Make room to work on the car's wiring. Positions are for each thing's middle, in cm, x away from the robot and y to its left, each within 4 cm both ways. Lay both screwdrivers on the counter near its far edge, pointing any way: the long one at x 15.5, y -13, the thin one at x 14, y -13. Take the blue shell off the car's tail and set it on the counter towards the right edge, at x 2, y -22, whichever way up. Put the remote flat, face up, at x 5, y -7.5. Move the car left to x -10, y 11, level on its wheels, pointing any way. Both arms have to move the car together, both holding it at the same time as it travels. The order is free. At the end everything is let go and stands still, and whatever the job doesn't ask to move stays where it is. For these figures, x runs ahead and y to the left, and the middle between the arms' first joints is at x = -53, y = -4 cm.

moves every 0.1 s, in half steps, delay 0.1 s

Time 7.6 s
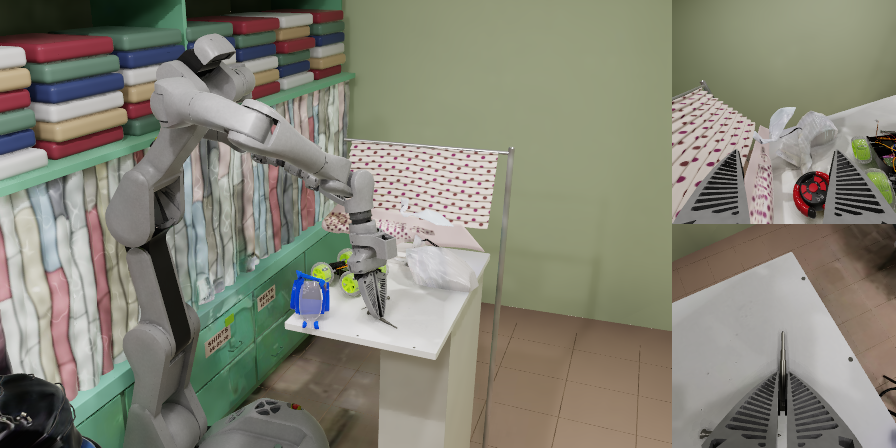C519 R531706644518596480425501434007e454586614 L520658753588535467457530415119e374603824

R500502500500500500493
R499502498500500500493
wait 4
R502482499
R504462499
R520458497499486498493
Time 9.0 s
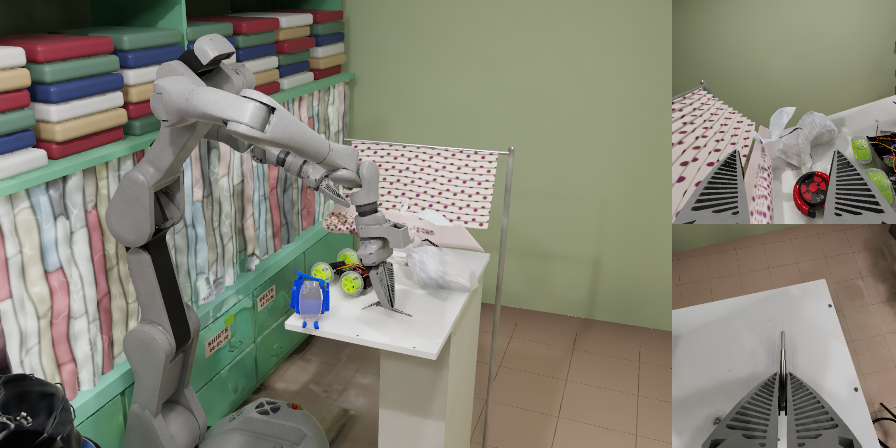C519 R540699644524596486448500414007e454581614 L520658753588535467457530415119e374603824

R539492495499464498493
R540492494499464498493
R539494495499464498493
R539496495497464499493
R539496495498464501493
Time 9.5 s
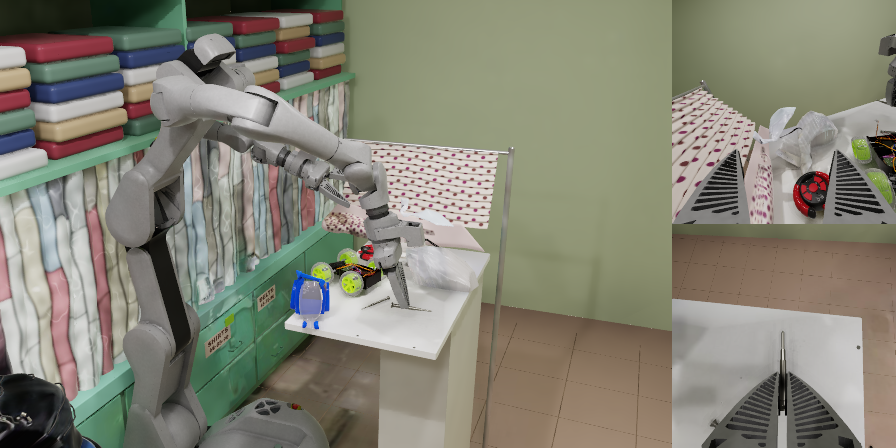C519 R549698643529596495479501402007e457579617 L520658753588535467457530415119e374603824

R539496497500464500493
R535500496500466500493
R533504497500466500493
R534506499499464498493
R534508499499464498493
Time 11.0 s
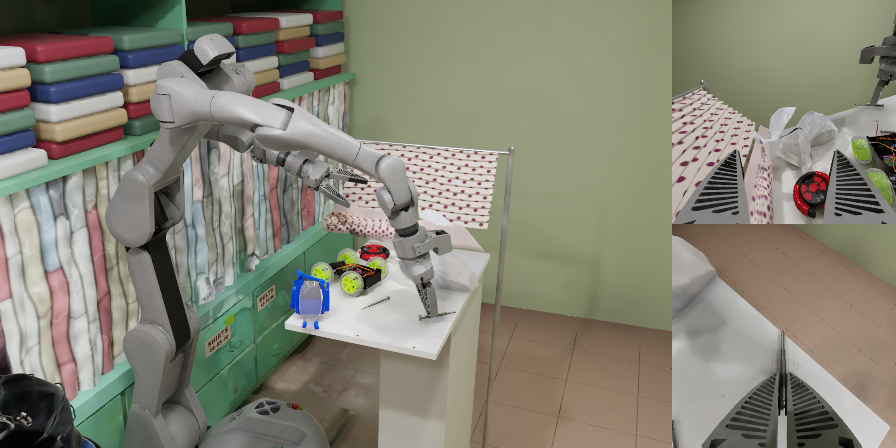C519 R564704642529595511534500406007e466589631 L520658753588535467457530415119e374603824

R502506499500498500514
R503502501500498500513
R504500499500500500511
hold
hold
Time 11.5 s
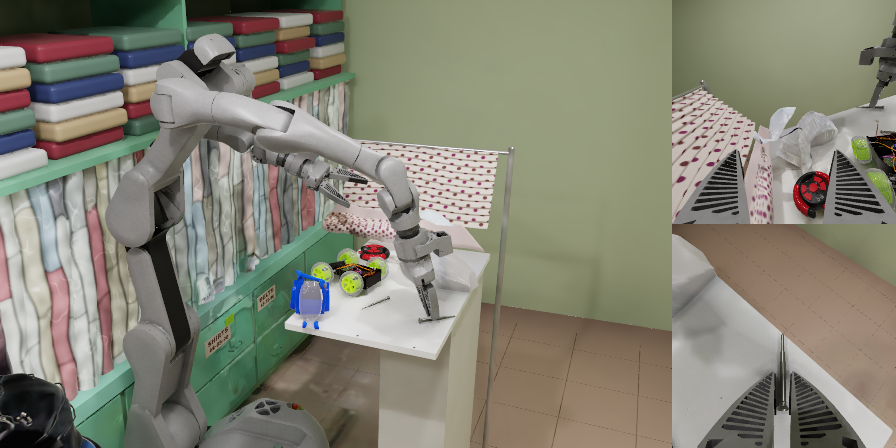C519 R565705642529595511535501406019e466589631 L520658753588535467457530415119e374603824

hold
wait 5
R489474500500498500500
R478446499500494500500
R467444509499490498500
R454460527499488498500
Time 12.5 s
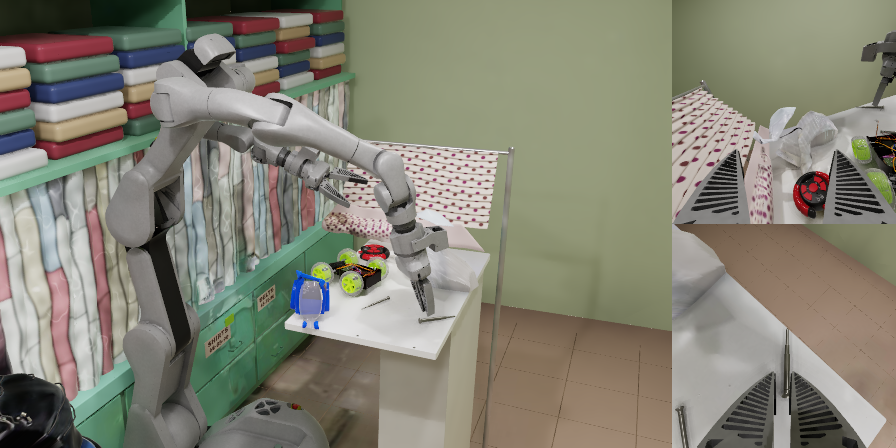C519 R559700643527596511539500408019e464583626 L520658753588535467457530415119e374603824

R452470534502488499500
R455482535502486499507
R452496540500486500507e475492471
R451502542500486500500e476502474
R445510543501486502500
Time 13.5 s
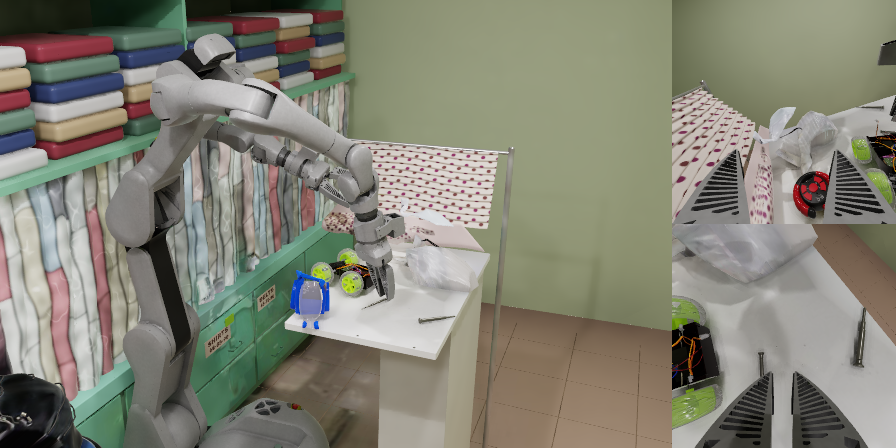C519 R534700661521596517559501419025e455575614 L520658753588535467457530415119e374603824

R484500516499494498500e490506491
R491498512e494508494
R489502510500498500500
R491500510500496500500
R493500511
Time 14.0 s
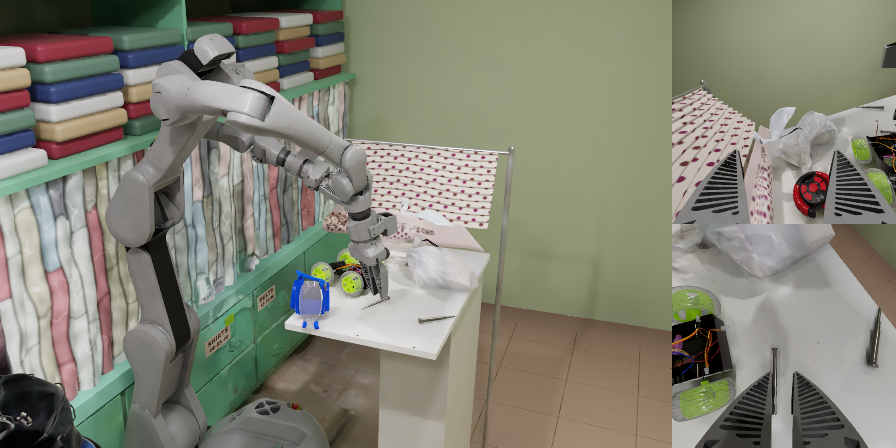C519 R531701664521596517562500422025e454576613 L520658753588535467457530415119e374603824

R493498509
R494498508502498499500
R495498510
R498498507
R501498504
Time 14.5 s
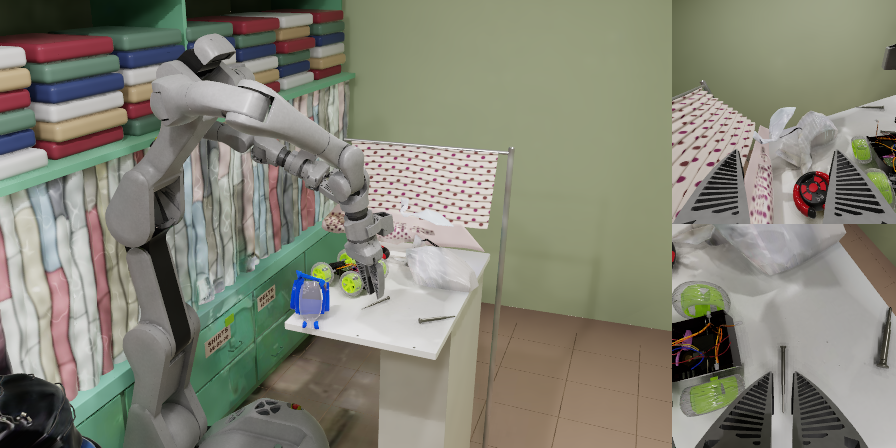C519 R529701666520596518563501423025e454576613 L520658753588535467457530415119e374603824

R504496501
R504496501
R504498501
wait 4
R503504501
R503508501
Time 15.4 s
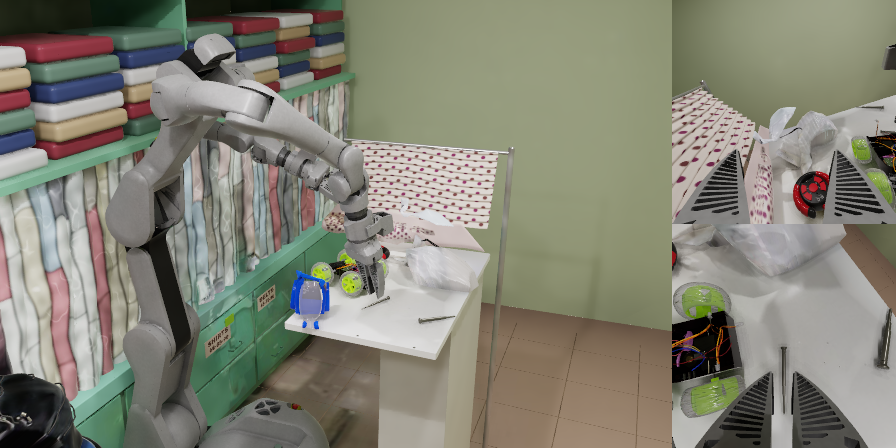C519 R529701666521596518563501422025e454576613 L520658753588535467457530415119e374603824

R503510503
R501512504
R501512504
R501512504
R501512502
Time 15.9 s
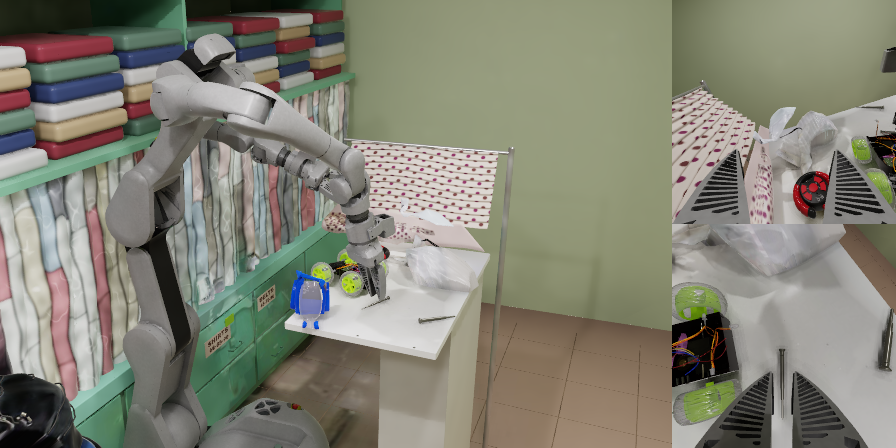C519 R530703666521596518563501422025e454577613 L520658753588535467457530415119e374603824

R501514504
R501512504
R499510503
R499510503
R499510503500498500491
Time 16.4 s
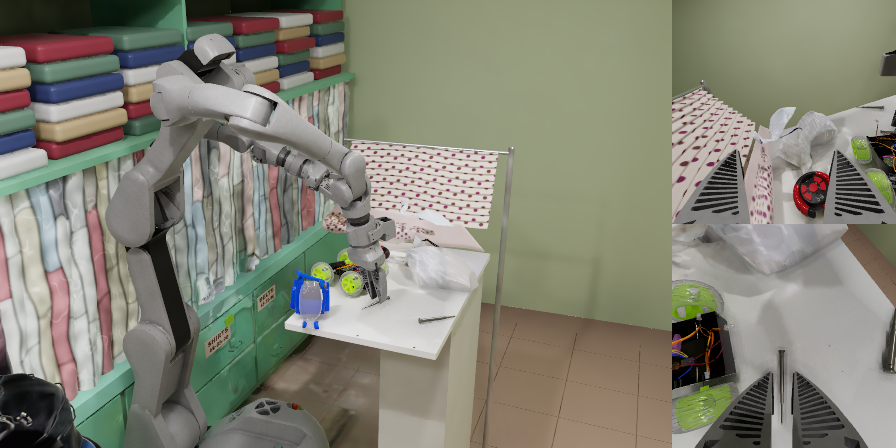C519 R531705667521596518563501422025e455579614 L520658753588535467457530415119e374603824

R499508503500498500491
R499506503500498500495
R499506503
R499506503
R499506503
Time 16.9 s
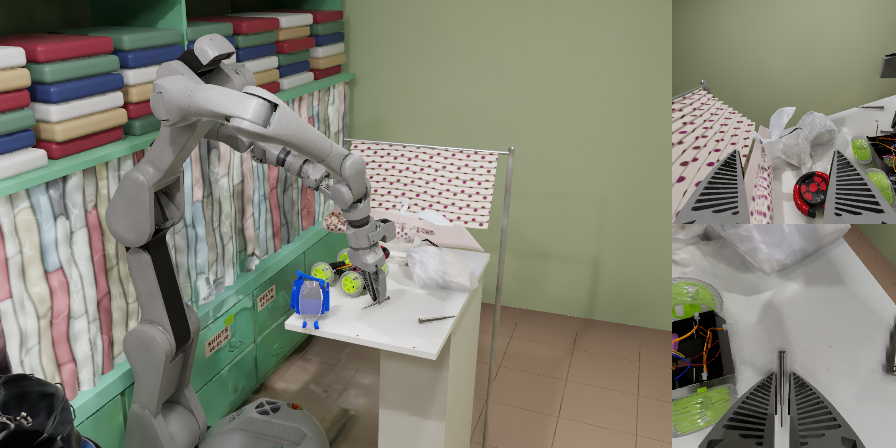C519 R531706667522596518563500423016e455579614 L520658753588535467457530415119e374603824

R498504501
R498504501
R498504501
R499504503
R501504502
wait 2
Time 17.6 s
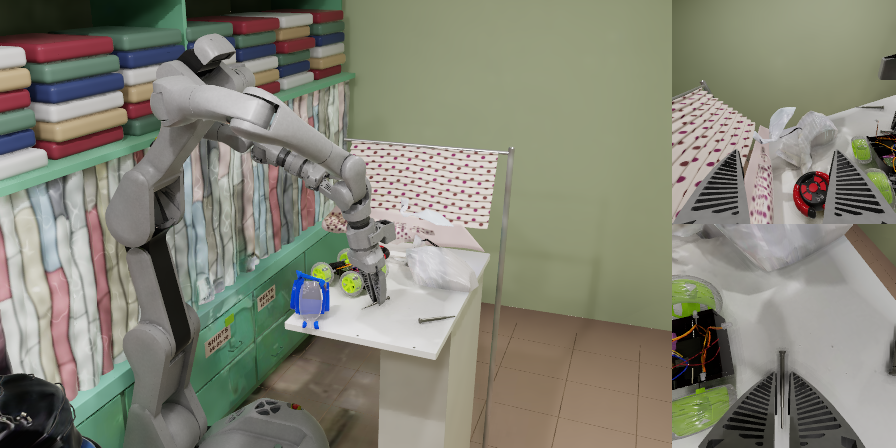C519 R531707667521596518564500423016e455580614 L520658753588535467457530415119e374603824

R501502502
R501504502
R500500500
hold
R500498500
R498496501
R498494501
R499496498
R501496497500500500484
R501498497500500500484
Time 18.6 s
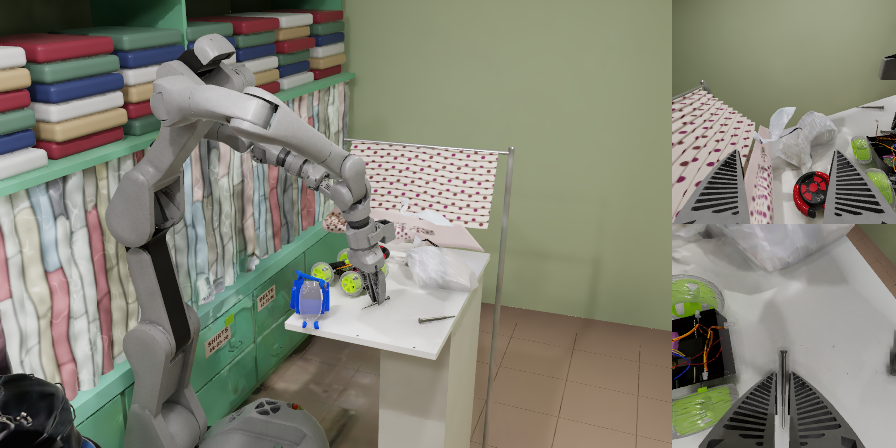C519 R530707667521596518564501423005e455580614 L520658753588535467457530415119e374603824

R503498497500500500495
R501498497500500500495
R501498497500500500495
hold
hold
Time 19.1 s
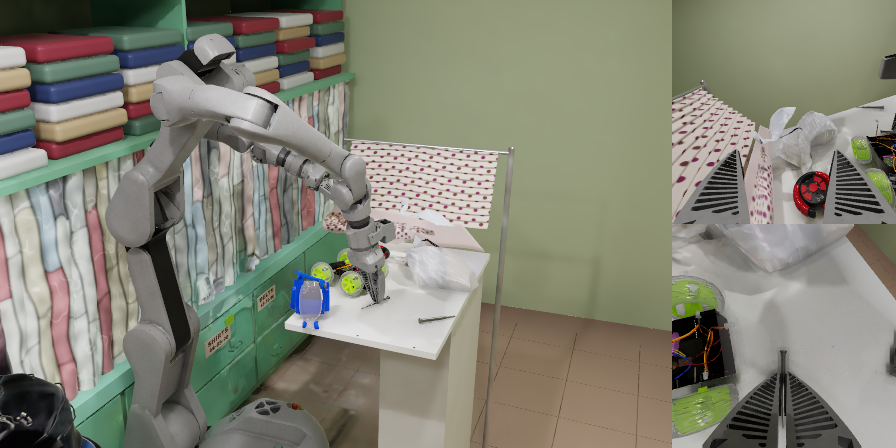C519 R531707667521596519564501423005e455579614 L520658753588535467457530415119e375605824

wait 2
R501482497 L499522479496500508500
R505464496 L496544457495502517500
R504468501 L500532464496502512500
R530474494499508498495 L507530470499502515500
R551474482502514499495 L510546467500500525500
R558474478501514497495 L513542464500500523500
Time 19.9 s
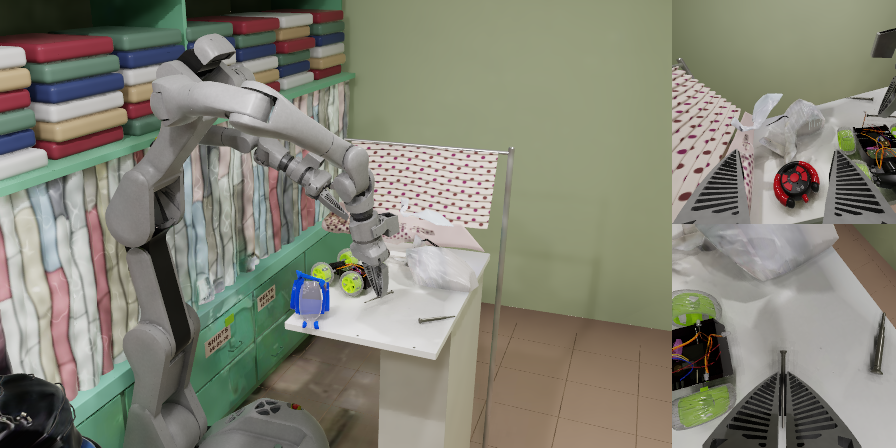C519 R536700664522596517560500420005e456577615 L520670745581549467452521415119e383617822

R558486478502516499495 L522532478502500523500
R562496478502518499495e522530526 L526530491504502524500
R560502479502518499495e523538530 L532524495503500522500
R553512475501516502495 L532520500503500522500
R558510473500516500495 L531520504501502515500
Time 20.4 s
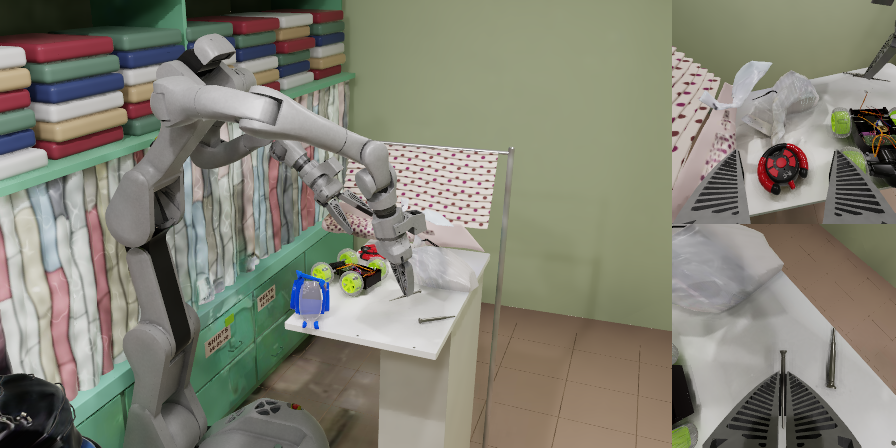C519 R553697656526596514547500412005e461581621 L524680743567567468448512415119e401637817

R537506489500510500495 L522508503
R508506506 L504506501e515498512
R498504511 L497504499e506494511
R497502510 L501504504
R497502510
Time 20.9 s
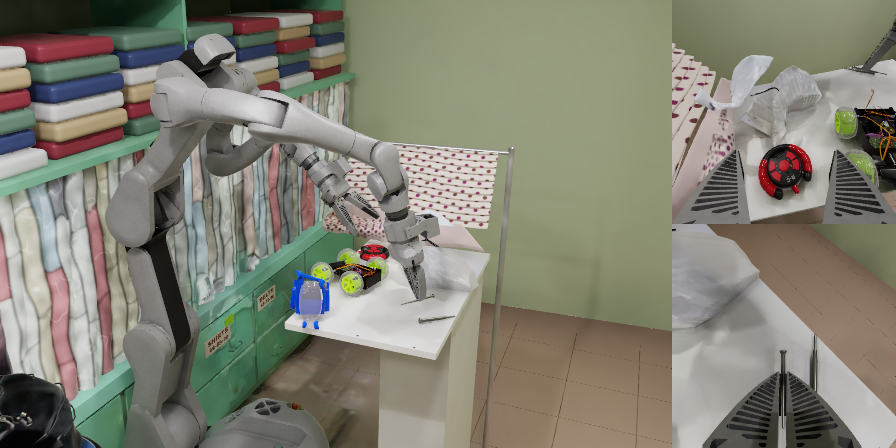C519 R558698653527596512543499410005e464584625 L527681743566568467447511416119e410641816

R497502510
R498502507
R498502505
hold
hold
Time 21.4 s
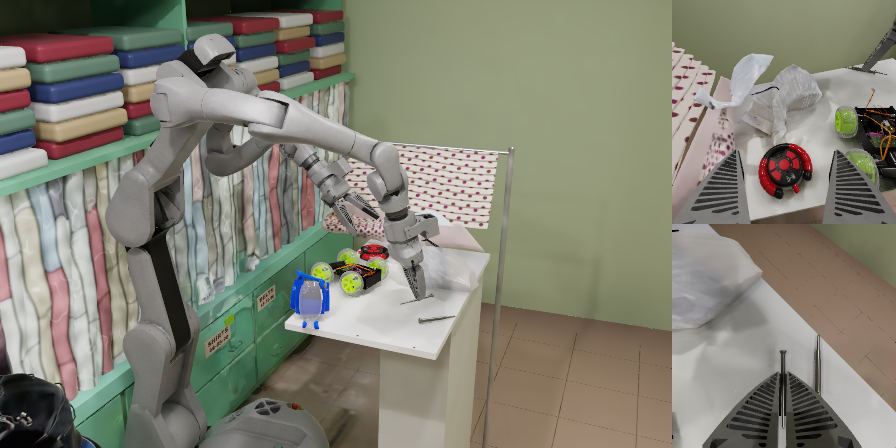C519 R557698655527596513543500410005e464584625 L527681743566568467447511416119e411641817

hold
hold
Le509486526
Le522470550
L504498505e526462557
L507496513e529458558
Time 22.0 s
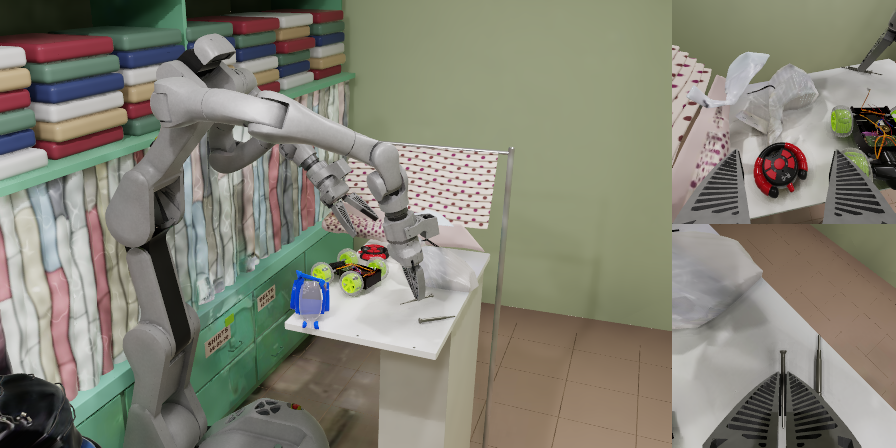C519 R557698655527596513543500410005e464584625 L525682740564569465446508416119e413637823

L515494524505498496500e534450562
L519494531507496495500e539444565
L519496531507494495500e543438563
L512496521504496499500e547434562
L505500515e550428559
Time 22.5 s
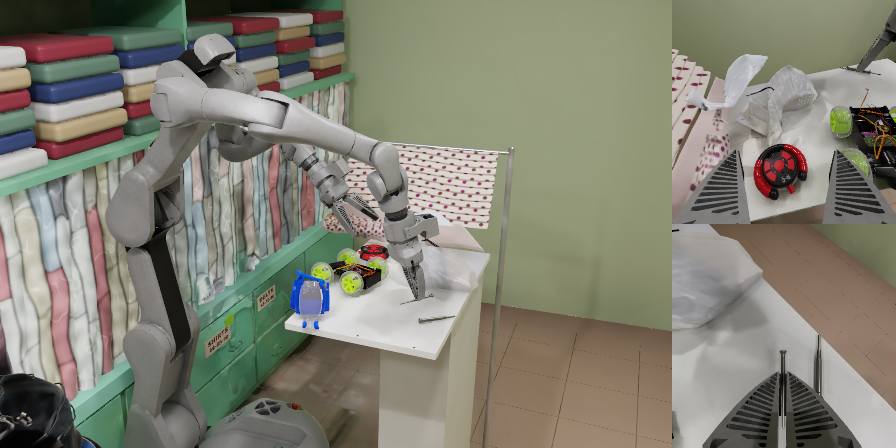C519 R557698655527596513543500410005e464584625 L526681742565568466445510417119e420627834

L505500513e551426554
L501502510e553424549
L500502506e556422544
L498504505e557422537
L499504504e558420533
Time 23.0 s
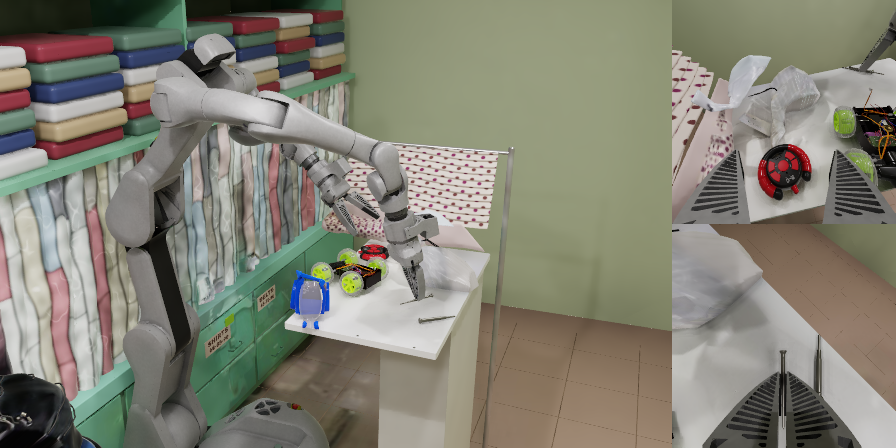C519 R557698655527596513543500410005e464584625 L527681743566568467446511417119e429614843

L499504503e560418528
Le562418521
Le562418514
Le563418510
L497502499e563422504
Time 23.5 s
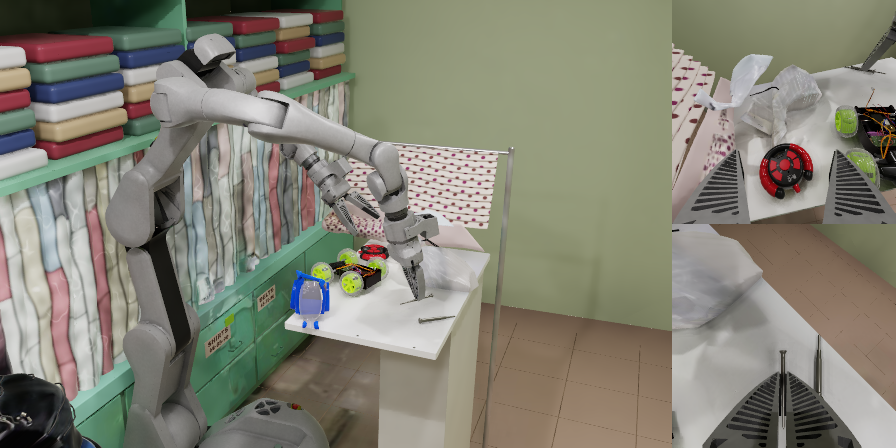C519 R557698655527596513543500410005e464584625 L527681744566568467446511416119e439601847

L497502497
L496502495
L501498496
L503498497
hold
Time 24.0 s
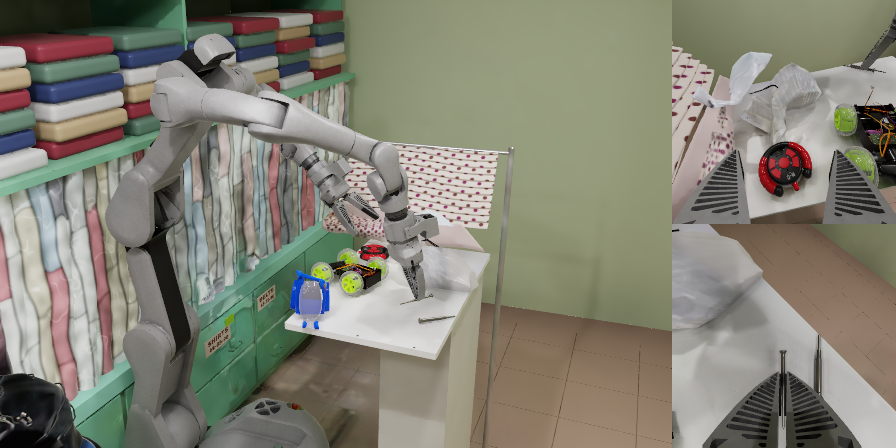C519 R557698655527596513543500410005e464584625 L527681743565568467446511416119e444594847

hold
hold
hold
hold
hold
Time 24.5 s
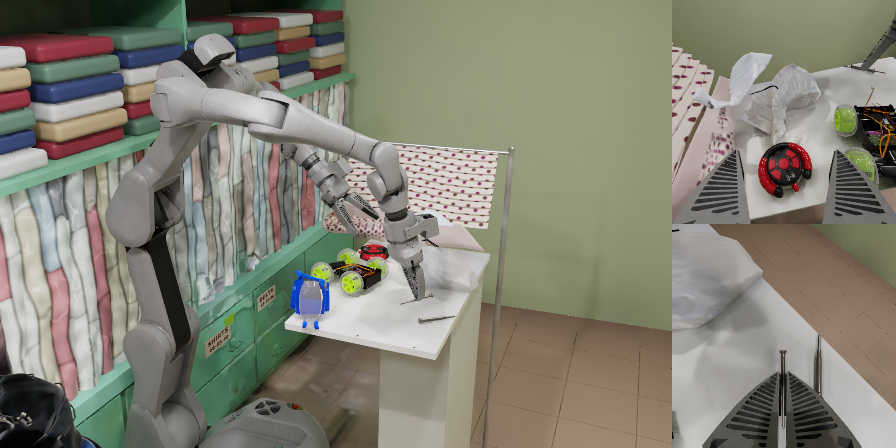C519 R557698655527596513543500410005e464584626 L527681743565568467446511416119e447591847

R524502490502506499495 L503514501505504513500
R548502479501510497495 L508528504511508526500
R533502484499506498495 L514514504510508516500
R520516491500506500495 L518510502511510513500e543488485
R522526490500508500495 L505524502512512523500e558478478
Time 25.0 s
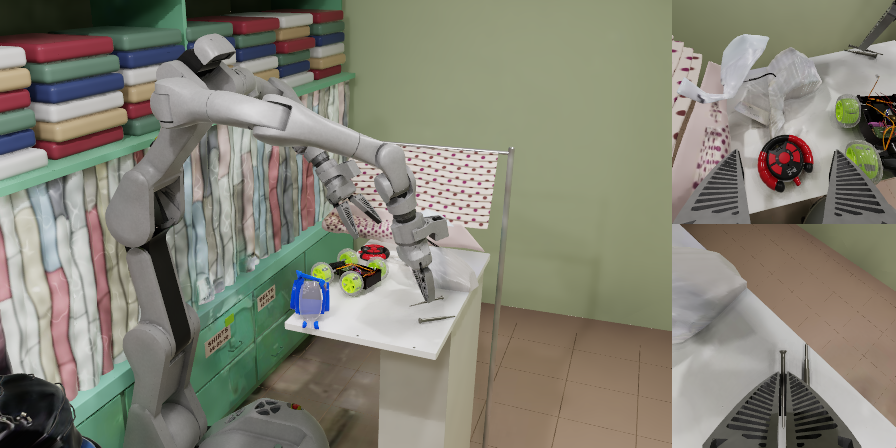C519 R564699652529595512537501407005e466587630 L526688744551581469442506419119e456586844

R518524492 L523504500509510514500
R506520500 L524506502510510511500
R502518499 L510518503510510518500
R499516498 L521510505511510513500e550508478
R499510496 L534484494506506504500
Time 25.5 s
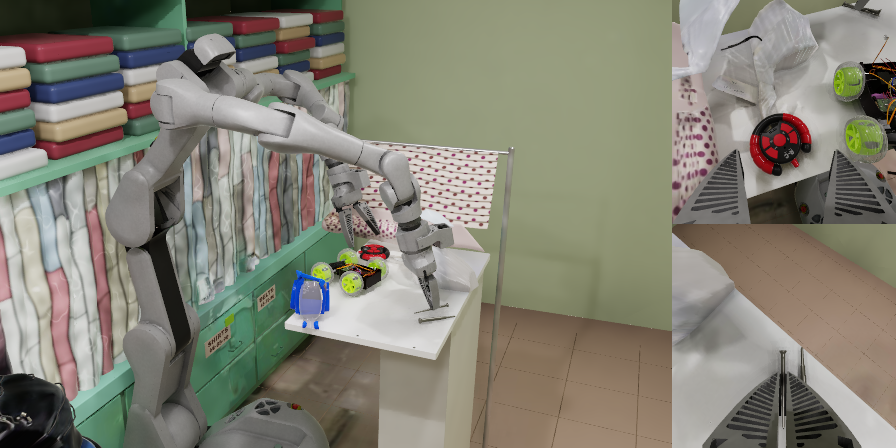C519 R567704651529595512535501406005e468592635 L524696746533591474435502424119e469582838

R499506496 L540476488503506503500e525548491
R501506496 L545474491503506501500e517566494
R501506496 L519494487502506506500
R501504496 L509502490505506507500
R501504497 L511500494505506507500
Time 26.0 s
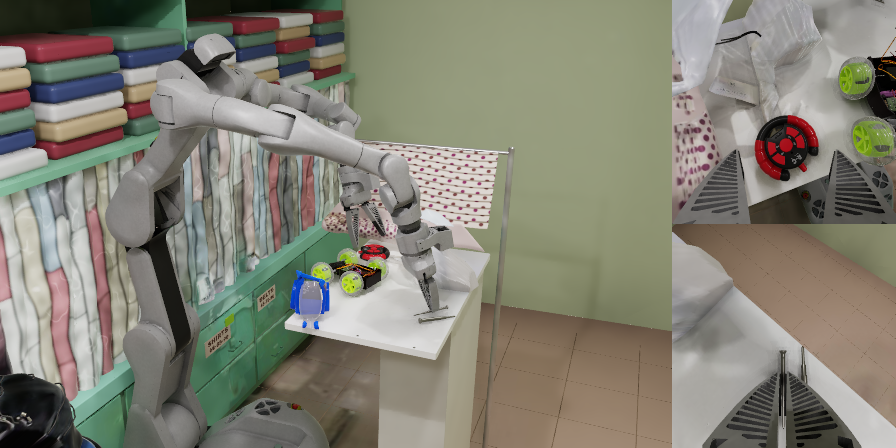C519 R567705651529595512535501406005e468593635 L528696746525594477432501427119e474591836

R501504497 L515498495504506505500
R499504498 L509498497
R499502496500500500515 L504496494e511486496
R501502496500500500515 L499498498e506484500
R501502496498500501513 L508492499
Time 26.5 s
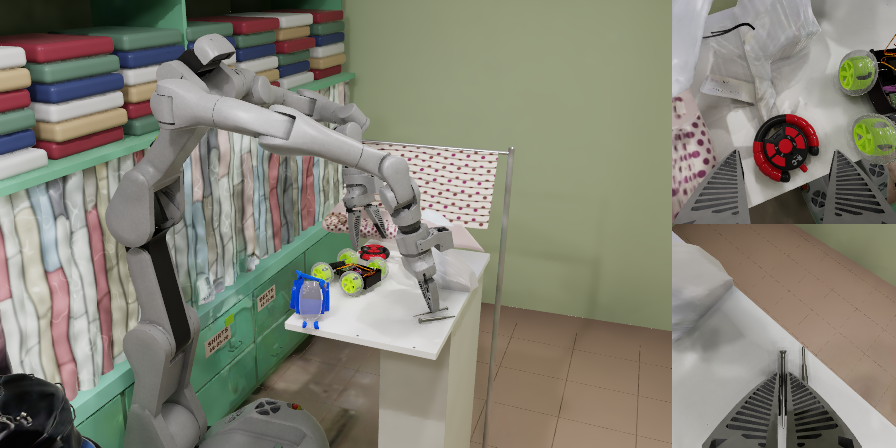C519 R567705651529595512535501406017e468593636 L530696746522595479430500428119e478594833

L504496499
hold
R499500496
hold
hold
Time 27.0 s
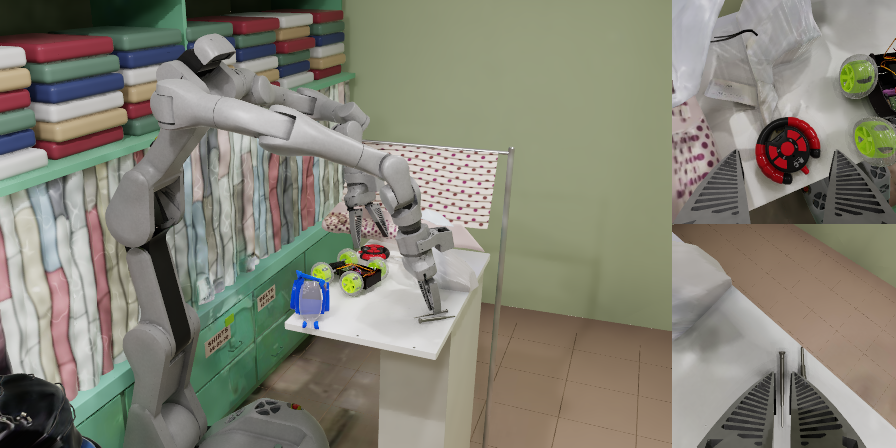C519 R567705651529595511535501406019e468592635 L530696746523595478430500429119e479594833

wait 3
R490472497 L502520495499498503500
R481444494 L505542490
R494450494 L503530490
R484452491501506497510 L500520494
R466446493503508497510 L503522497e509498495
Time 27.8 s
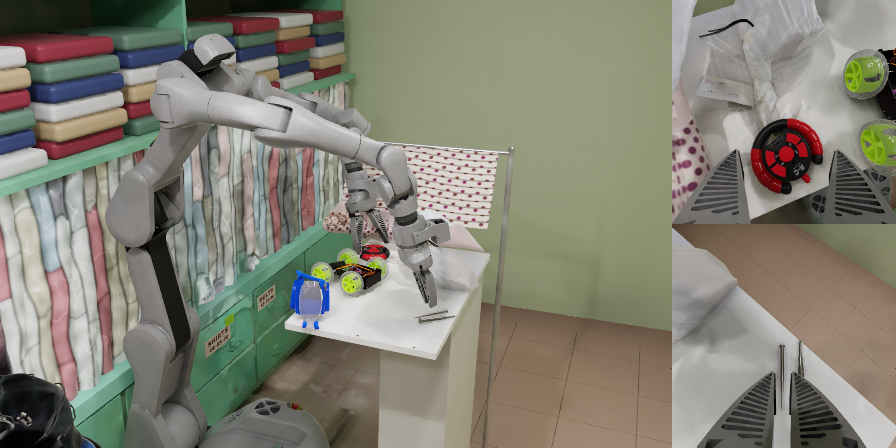C519 R562698650528595511534501406024e464586627 L532701744523595478431500428119e479597832

R459438487502506495505 L501524496e511498494
R451448487501506496509 L516506499
R444458490501508497509e445486439 L510508499
R442464491501508497505e442496442 L503510497
R430478488502508499509 L503506497500498500495
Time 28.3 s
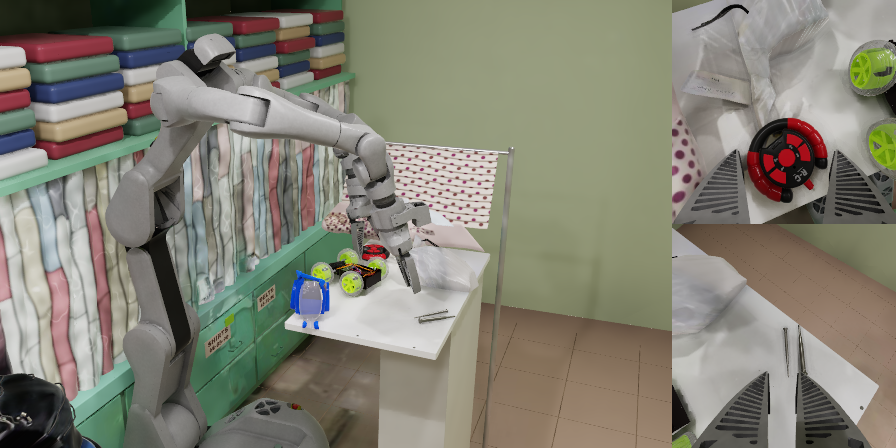C519 R549687648531595509529500404036e453579612 L532705744522595478430500428119e481597831

R427480492502506499508 L502502499500498500495
R438474492502506495505 L502500499500498500493e504490501
R437476490502508495509 L500500500500498500491e506488500
R433478491501508497509 L506494498498500501492
R435478491501508497505
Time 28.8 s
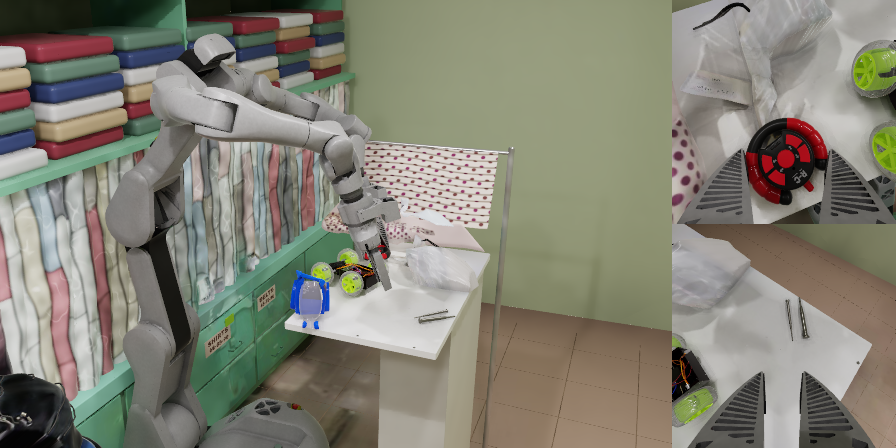C519 R530683646532594508524500403050e436579601 L532705743522595478431499428107e481597830

R436478493501508497509e429512472 L499502504502500499495
R436478493501508497508e426516475 L501502502502500499495
R428486493502508499505 L497502499500500500506
R428484493501508497506
R432480492501508497505
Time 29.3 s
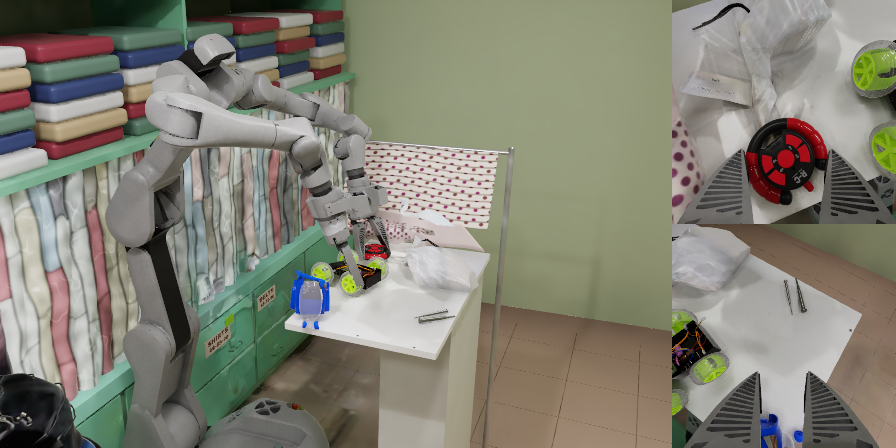C519 R512679644534594506518500402061e419581596 L532705743522595479431500428106e481597830

R433478491503508497500
R433478491501508497500
R435480491501506497500
R445482494501506497500
R459486491499506498500
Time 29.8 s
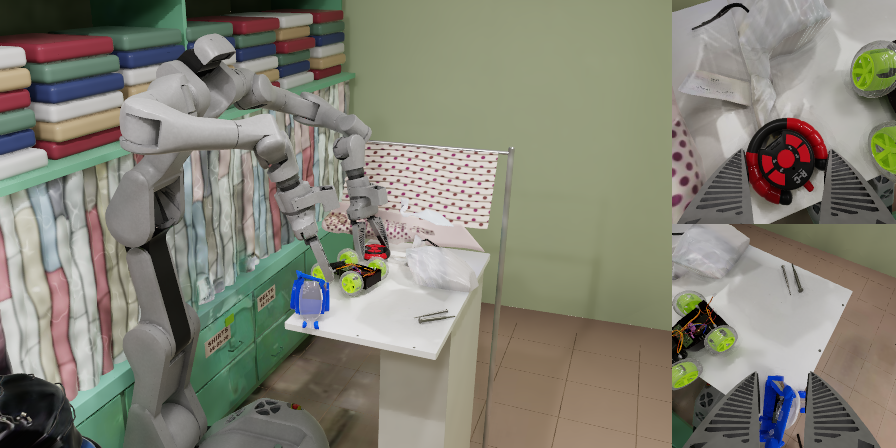C519 R496675642536593505513501401063e401582595 L532706743522595479431500428106e481597830

R466488495
R469490496501504497500
R489476493500504494500
R512458487497504486500e462464511
R521454486497502486500e467472509
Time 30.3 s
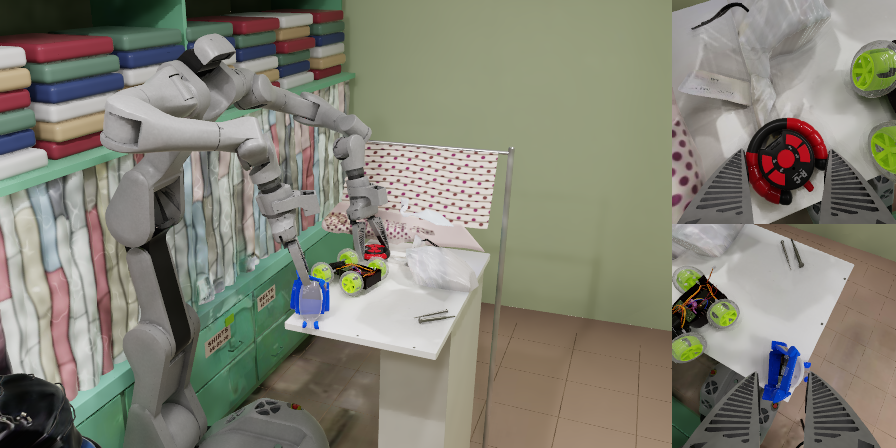C519 R483678643531595506511502401063e391581596 L532706743522595479431500428106e481597830

R525454487497502486500e475480507
R529458486498502488500
R522470490499502492500
R508482493498502494500
R493492498
